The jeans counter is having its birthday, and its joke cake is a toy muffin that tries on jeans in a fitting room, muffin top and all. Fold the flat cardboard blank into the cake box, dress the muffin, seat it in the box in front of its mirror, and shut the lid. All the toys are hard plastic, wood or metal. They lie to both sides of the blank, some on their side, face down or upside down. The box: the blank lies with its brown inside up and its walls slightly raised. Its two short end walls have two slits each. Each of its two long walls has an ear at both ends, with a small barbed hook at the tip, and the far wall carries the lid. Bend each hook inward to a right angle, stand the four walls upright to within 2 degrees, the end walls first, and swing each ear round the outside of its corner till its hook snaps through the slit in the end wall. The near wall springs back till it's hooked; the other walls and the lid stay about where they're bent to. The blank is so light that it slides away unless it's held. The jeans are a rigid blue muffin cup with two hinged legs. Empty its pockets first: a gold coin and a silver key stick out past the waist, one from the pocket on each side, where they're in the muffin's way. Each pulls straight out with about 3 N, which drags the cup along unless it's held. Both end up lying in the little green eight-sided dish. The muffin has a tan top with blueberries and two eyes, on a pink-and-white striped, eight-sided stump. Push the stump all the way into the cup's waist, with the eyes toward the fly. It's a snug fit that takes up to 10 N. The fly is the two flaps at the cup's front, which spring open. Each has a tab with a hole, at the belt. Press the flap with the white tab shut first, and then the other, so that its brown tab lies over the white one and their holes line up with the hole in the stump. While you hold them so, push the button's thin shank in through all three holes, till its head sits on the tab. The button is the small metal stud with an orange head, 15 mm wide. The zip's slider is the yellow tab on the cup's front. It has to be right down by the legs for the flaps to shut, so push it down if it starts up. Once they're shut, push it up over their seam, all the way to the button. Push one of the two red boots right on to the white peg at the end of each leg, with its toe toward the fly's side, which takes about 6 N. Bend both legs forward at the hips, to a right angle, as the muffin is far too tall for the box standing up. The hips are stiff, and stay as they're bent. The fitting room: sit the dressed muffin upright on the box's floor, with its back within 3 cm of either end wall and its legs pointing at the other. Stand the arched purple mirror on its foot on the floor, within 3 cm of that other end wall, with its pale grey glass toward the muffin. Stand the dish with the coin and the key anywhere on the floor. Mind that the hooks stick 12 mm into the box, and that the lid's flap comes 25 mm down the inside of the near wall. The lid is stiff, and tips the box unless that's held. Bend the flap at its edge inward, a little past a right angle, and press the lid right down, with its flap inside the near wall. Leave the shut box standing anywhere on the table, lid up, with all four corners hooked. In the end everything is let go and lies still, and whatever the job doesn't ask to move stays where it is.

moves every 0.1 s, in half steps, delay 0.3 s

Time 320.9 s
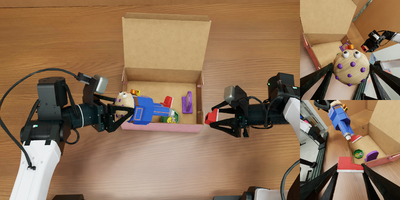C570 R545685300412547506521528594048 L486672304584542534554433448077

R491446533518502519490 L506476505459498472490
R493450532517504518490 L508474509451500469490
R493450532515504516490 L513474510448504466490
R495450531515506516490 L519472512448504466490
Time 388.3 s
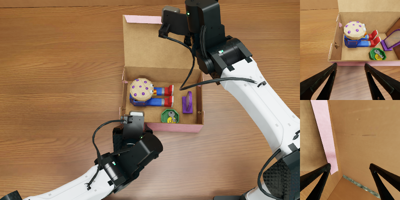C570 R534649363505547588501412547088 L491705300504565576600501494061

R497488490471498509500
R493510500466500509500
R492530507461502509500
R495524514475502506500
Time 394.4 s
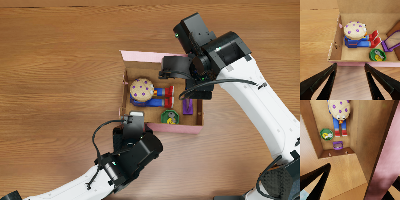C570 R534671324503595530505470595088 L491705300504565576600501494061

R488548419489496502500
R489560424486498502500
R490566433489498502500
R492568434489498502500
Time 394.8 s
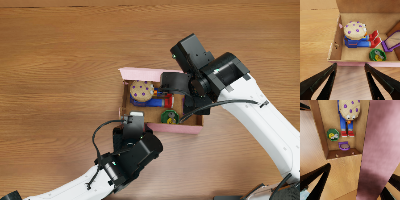C570 R533676316502595530505470595088 L491705300504565576600501494061

R494564441487498500500
R495558449487498500500
R496554455487498500500
R497548458489498502500
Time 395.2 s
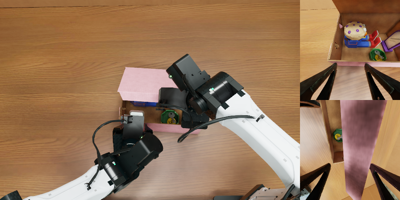C570 R532683309502595530505470595088 L491705300504565576600501494061

R497540460490498500500
R497536463490498500500
R499538464488496499500
R499540464488496499500
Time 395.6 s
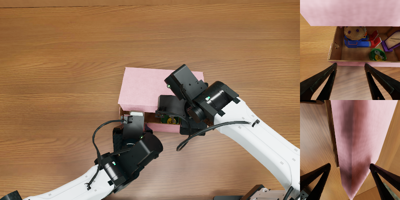C570 R532688307502596529506471595088 L491705300504565576600501494061

R498540466490496500500
R499536467490498500500
R498530469490498500500
R499524472490498500500
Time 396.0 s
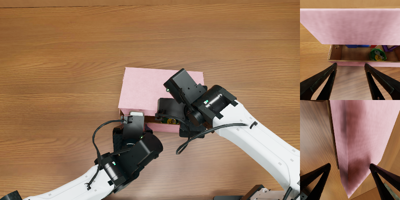C570 R532691306502596529506471595088 L491705300504565576600501494061

R499522472490496500500
R499522472490496500500
R499522472490496500500
R499520474490496500500
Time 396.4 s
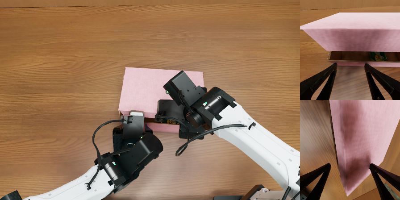C570 R532692305502596529506471595088 L491705300504565576600501494061

R497512478492498501500
R496508482493498502500
R496506485493498502500
R497502490
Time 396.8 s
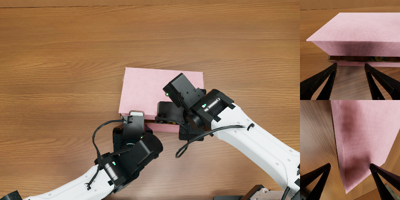C570 R532694304502596528505471596088 L491705300504565576600501494061

R497502490
R498500493
R498498496
hold
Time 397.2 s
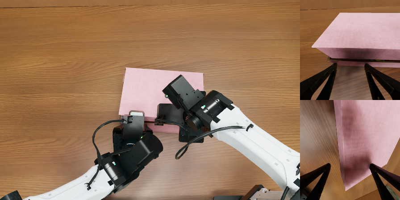C570 R532695303502596527505473596088 L491705300504565576600501494061

hold
R499498502
R498498503
R498498503
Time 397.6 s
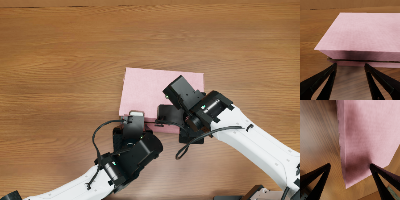C570 R531695302502597525505475597088 L491705300504565576600501494061

R498498503
R498498503
R498498503
R498498503
R499500502 L499490494
R499504502 L500478490
R500508500 L503462492503504500500
R502510497 L508452499504504495500
R502512497 L510456500504506495500
R502510497 L508470499502506497500
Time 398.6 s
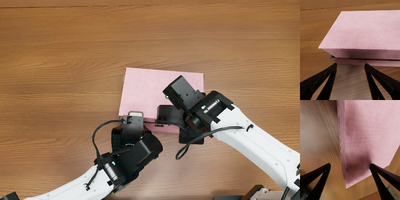C570 R531695302501597525505475597088 L489704299502566575600504494060

R502510497 L508484496501506498500
R502510497 L509492494
R502510497 L509494502
R503508500 L507494508
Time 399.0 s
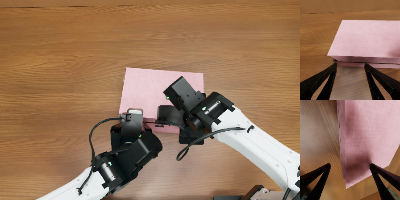C570 R531696302501597525505475597088 L490698299504565576600501494060

R502504501 L508494506
R503504500 L508496509
R502504501 L509496514
R502504501 L510496513
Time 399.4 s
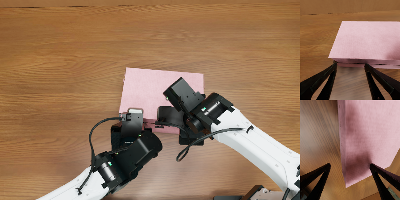C570 R531696301501597525505475597088 L490698300504564576600502493060

R502504501 L510496510
R502508501 L508494506
R503512500 L509494504
R503512500 L509494504
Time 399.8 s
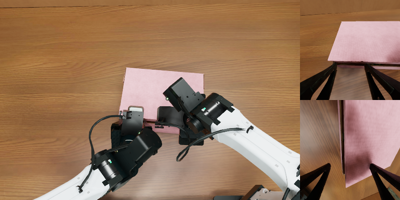C570 R531696301501597525505475597088 L490698301504565576600503492060

R503510500 L509494504
R503506502 L508492506
R503506502 L506492505
R503506502 L506490505
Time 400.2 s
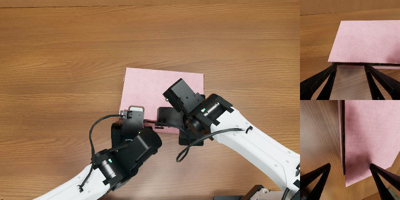C570 R531697301501597525504475597088 L490699301504565575600503492060

R502506501 L506492505
R503506502 L503494502
R504506501 L502494501
R504506501 L502494501
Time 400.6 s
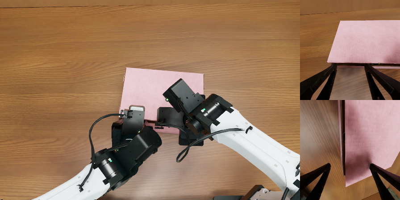C570 R531697301501597525504475597088 L491698301505566575600502491060

R503504502 L502494501
R504504501 L500496503
R504504501
R504504501
R504504501
R504504501
R504504501
R504504501
R504504501
R503504500
R503504500
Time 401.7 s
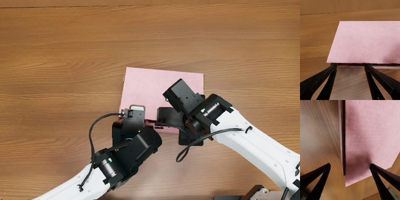C570 R531697301501597525504475597088 L491698301506565575600502490060

R503502500
R503508500
R500514500
R501514498 L495500486
R502512497 L494500475
R502512497 L485498459
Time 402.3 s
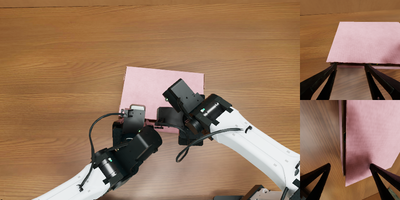C570 R531698301501597526504474597088 L492697302506565576600501491060

R503512500 L475502449
R502508501 L473516450495500504500
R502506501 L471528451494500505500
R502504501 L470540453488502509500
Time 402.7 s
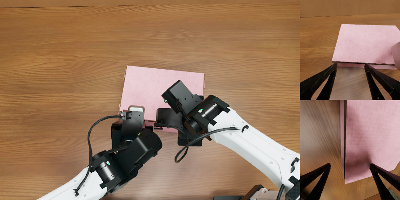C570 R531700301501597525504475597088 L491694300506563578600500492060

R503504500 L469546455488502509500
R503504500 L471546459488502509500
R502504501 L473548460489504512500
R504506498 L473548460489504512500
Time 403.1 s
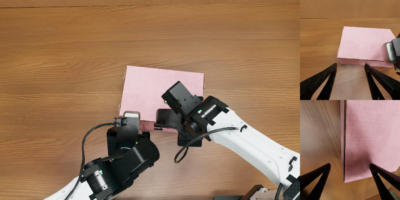C570 R531701301501597525504475597088 L489690296507561579600498493060

R504506498 L476548465489504512500
R502510497 L479548472489504512500
R504514495 L479550474488504513500
R504514495 L479552474488504513500
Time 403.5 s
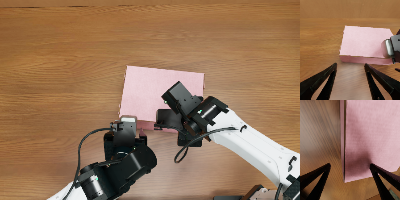C570 R531701301501597525504475597088 L488690293508560579600497493060

R504512495 L481552476488504513500
R504512495 L481552476488504513500
R504512495 L487540480490504510500
R504512495 L494524488494504505500
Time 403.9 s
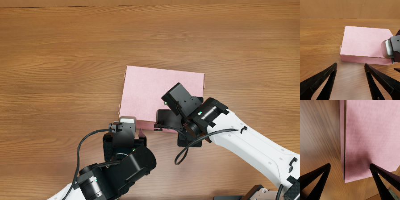C570 R531702301501596526504473596088 L487690292507560579600497493060

R504512495 L500512493
R504512495 L501508496
R504512495 L502506497
R504512495 L502504497
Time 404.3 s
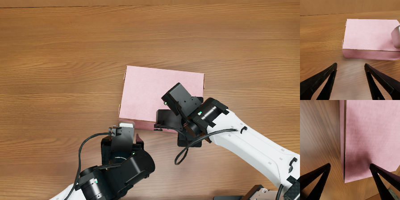C570 R531702301501596527504473596088 L485695290505563577600502492060

R504512495
R504512495
R504512495
R504512495
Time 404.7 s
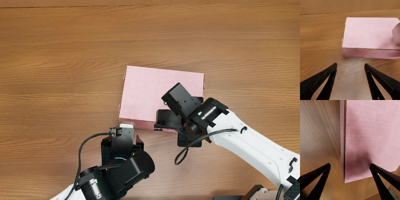C570 R531702301501596527504473596088 L485696290505564576600502491060

R504512495
R504512495
R504512495
R504512495
R504512495
R504500495
R504488495
R501458498
R500428500
R493402512505502504500
R483378532517502510500
R480396540522502511500
R487426538523502510500
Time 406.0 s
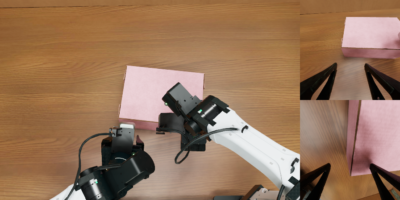C570 R533699296505598517503483599088 L485696289506564576600502491060

R492446534521504508500
R495448531521504506500
R495450531521504506500
R493450532522504507500
